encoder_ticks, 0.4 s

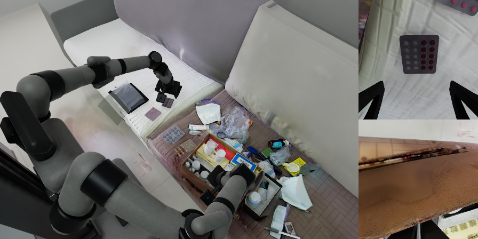R joints -52 57 -62 -82 -86 -62 1, 394 -265 79, -2 32 -95, -10 94 32, 3. L joints -52 19 -40 -40 -65 -50 -55, 553 230 49, 7 5 -100, -50 86 0, 77. Camera 69 -431 1042, 36 43 -83, 77 -64 0
1461,2699,1345,1114,1069,1339,2061,3,1460,2270,1595,1590,1311,1483,1420,77

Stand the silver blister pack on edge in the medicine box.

1463,2702,1342,1108,1072,1340,2056,18,1481,2261,1617,1598,1275,1486,1438,78
